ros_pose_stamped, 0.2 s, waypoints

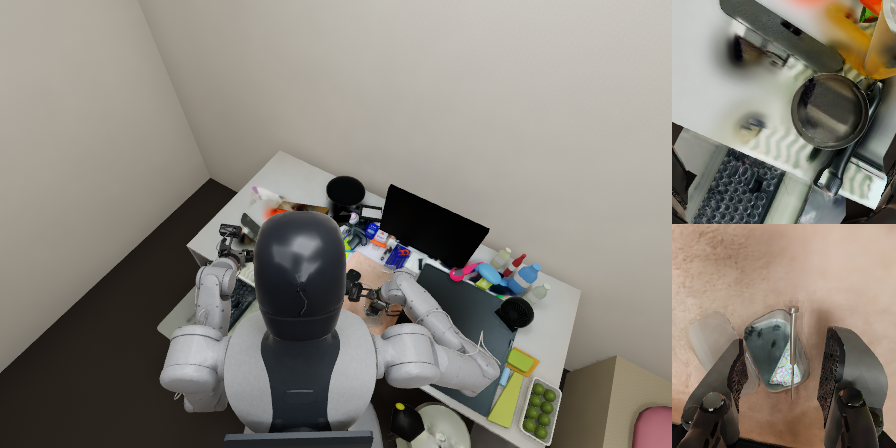R 294 -225 42, 10 33 -94, 96 -28 0, 45. L 458 241 216, 80 -12 -58, -16 -99 -2, 121. Camera -194 -49 1342, 55 -4 -83, -3 -100 2
right_pose: {position: {x: 0.2936, y: -0.2250, z: 0.0415}, orientation: {x: -0.789, y: -0.589, z: -0.140, w: 0.104}}
right_gripper: {position: 0.0448}
left_pose: {position: {x: 0.4579, y: 0.2409, z: 0.2159}, orientation: {x: 0.887, y: -0.074, z: 0.455, w: 0.029}}
left_gripper: {position: 0.1206}

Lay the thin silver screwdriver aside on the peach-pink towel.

right_pose: {position: {x: 0.2936, y: -0.2249, z: 0.0416}, orientation: {x: -0.789, y: -0.589, z: -0.140, w: 0.104}}
right_gripper: {position: 0.0421}
